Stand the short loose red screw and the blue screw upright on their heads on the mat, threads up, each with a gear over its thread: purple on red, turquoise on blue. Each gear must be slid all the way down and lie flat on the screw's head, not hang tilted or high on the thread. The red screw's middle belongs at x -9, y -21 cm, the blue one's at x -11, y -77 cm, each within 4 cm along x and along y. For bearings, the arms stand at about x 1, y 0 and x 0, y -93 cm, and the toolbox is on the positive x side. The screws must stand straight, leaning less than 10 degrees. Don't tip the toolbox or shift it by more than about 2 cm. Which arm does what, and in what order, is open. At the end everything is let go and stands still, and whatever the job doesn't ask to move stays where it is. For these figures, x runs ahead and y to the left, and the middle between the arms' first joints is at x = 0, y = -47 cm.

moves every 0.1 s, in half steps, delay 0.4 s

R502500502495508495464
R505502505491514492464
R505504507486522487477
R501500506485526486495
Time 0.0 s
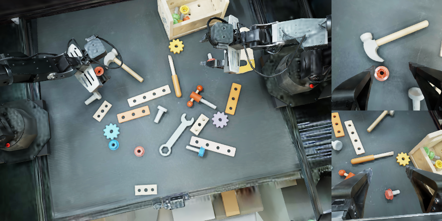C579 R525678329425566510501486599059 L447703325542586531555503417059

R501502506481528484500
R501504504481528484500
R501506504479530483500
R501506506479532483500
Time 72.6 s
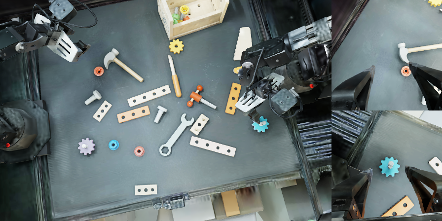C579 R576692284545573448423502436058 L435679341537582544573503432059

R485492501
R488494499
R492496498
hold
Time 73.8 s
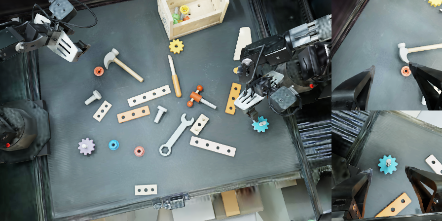C579 R574691284544573448422501437058 L435679341537582544573503432059

hold
hold
hold
hold
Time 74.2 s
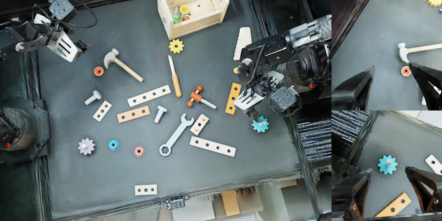C579 R574691284544573448422501437058 L435678341537582544573503432059

done
